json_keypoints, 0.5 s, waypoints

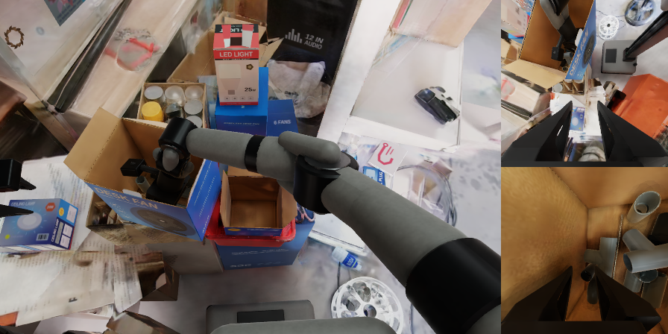R 340 250 299, -29 38 -88, 88 -26 -40, 36. L 275 419 526, 18 -41 -89, -98 -6 -17, 40. Camera 44 49 1023, 48 -3 -87, -5 -100 0
{"right": {"points": [375.2, 204.2, 404.2, 315.7, 257.2, 310.2, 365.2, 242.5, 287.5]}, "left": {"points": [253.1, 468.2, 633.5, 245.3, 417.3, 521.0, 304.3, 421.0, 531.3]}}

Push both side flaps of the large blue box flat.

{"right": {"points": [379.1, 199.2, 460.4, 321.4, 251.5, 364.9, 370.6, 236.8, 343.4]}, "left": {"points": [253.1, 468.2, 633.7, 245.4, 417.6, 521.1, 304.5, 421.2, 531.5]}}
